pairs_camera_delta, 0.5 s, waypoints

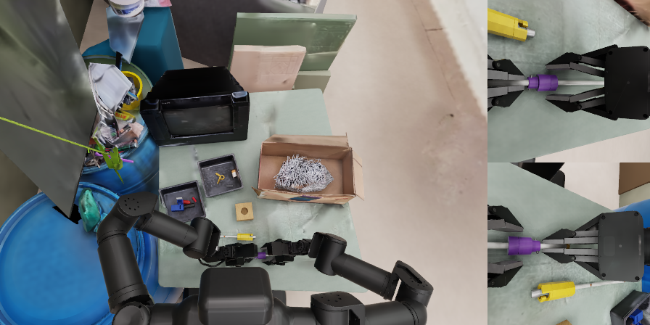R 86 367 1249, -66 33 67, -7 -92 38, 41. L 20 372 1247, 56 28 78, 6 92 -38, 8. Camera 1314, 2 -38 -92

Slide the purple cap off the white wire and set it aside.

R: position x=-13 y=+2 z=+1 rotation rx=-0.1 ry=-2.3 rz=+1.3 grip=+1 | L: position x=+0 y=+0 z=+0 rotation rx=+0.0 ry=+0.0 rz=+0.1 grip=-8
